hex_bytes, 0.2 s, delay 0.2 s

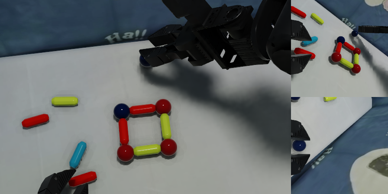R 12 700 425, -59 74 32, 49 0 87, 30. L -129 712 149, 28 58 77, 60 52 -61, 30. Camera 761, 0 91 41, 100 0 0

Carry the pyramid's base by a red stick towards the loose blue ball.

800800800800800800B808277DE7C6800800800B92
